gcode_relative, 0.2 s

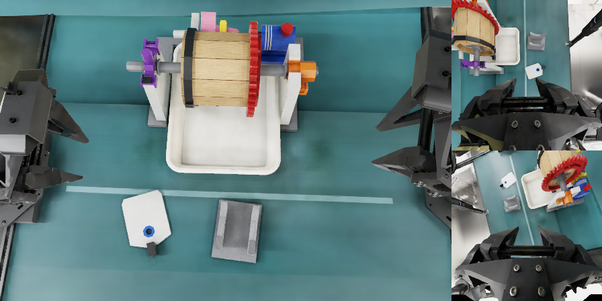R -1 -203 277, 5 55 -84, 96 -26 -12, 50. L -23 219 253, -1 -58 -82, -100 1 0, 49. Camera -176 0 785, 30 2 -95, 3 -100 -1

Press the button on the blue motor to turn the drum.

T1 G91 G1 X-10.5 Y-13.3 Z-6.1 A1.7 B-5.1 C9.7 S49.9
T2 G91 G1 X0.0 Y0.0 Z0.0 A0.0 B0.0 C0.0 S49.9
